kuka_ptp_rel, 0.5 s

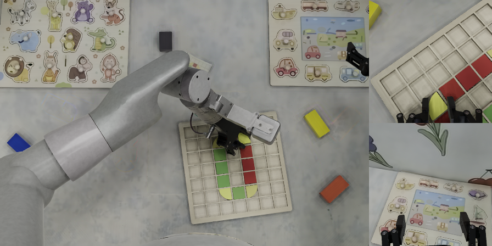R joints -5 12 25 -118 -14 53 54, 463 -322 202, 80 23 -55, 27 -96 -1, 71. L joints -39 13 66 -77 9 21 -68, 307 -102 25, -24 -52 -82, -91 41 1, 23. Camera 146 19 1019, 19 1 -98, 4 -100 0

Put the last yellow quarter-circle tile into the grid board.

L: PTP_REL {A1 -1.65, A2 0.53, A3 2.57, A4 -0.07, A5 -2.93, A6 0.35, A7 1.89}
L: GRIP(19.6)
